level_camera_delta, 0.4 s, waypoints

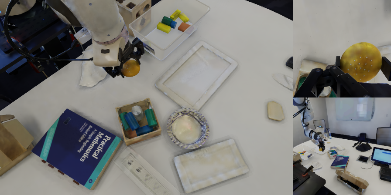R -59 537 383, 17 98 13, 77 -21 60, 69. Camera 684, 0 89 45, 100 0 0

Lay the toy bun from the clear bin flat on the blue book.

R395490365500499501460
